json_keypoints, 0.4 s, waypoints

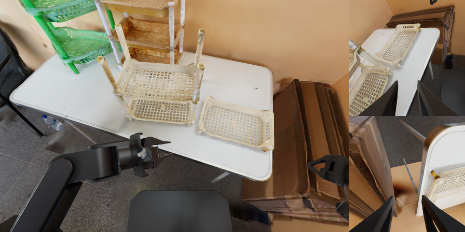R 316 -406 99, 36 11 -93, 34 91 24, 41. L 354 48 170, 32 -83 -46, -92 -17 -34, 29. Base. Camera 219 26 586, 50 0 -87, 0 -100 0
{"right": {"points": [272.9, -418.9, 210.1, 306.1, -433.9, 91.8, 326.8, -377.9, 106.4]}, "left": {"points": [315.5, 147.4, 224.3, 331.9, 43.7, 161.3, 376.9, 52.1, 178.0]}, "base": [0.0, 0.0, 0.000]}

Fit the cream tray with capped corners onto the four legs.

{"right": {"points": [376.7, -365.2, 188.8, 415.7, -374.4, 71.5, 432.6, -317.0, 89.2]}, "left": {"points": [371.0, 42.1, 194.9, 384.6, -38.4, 103.6, 428.1, -41.5, 126.0]}, "base": [0.1, 0.0, 0.000]}
